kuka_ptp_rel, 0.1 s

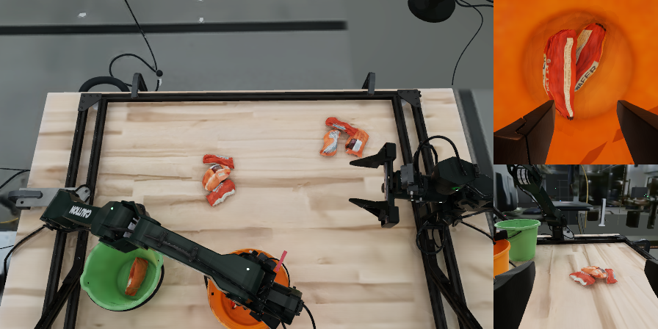R joints -2 0 2 -1 3 -3, 24 -217 205, 10 99 1, 99 -10 3, 80. L joints -24 141 132 -80 -1 -77, -198 18 84, 0 -3 -100, -62 -79 2, 43. Camera -288 21 1040, 39 0 -92, -1 -100 0

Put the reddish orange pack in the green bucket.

L: PTP_REL {A1 -0.02, A2 -0.50, A3 -0.29, A4 -0.04, A5 -0.28, A6 -0.02}
L: GRIP(48.3)
